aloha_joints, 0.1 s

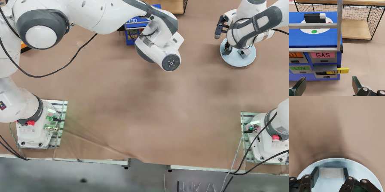R joints 21 12 0 -148 -3 160 -49, 402 -366 22, 0 -1 -100, 96 -28 0, 48. L joints -46 35 -23 -108 79 122 -130, 396 -14 95, 73 12 -67, 16 -99 0, 82. Camera -250 19 1061, 34 2 -94, 6 -100 0
[-0.795, 0.607, -0.403, -1.888, 1.381, 2.121, -2.272, 0.99, 0.358, 0.209, 0.007, -2.591, -0.047, 2.791, -0.863, 0.58]

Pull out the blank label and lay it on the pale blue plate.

[-0.795, 0.607, -0.403, -1.888, 1.381, 2.121, -2.272, 1.00, 0.354, 0.228, 0.010, -2.569, -0.038, 2.792, -0.874, 0.10]
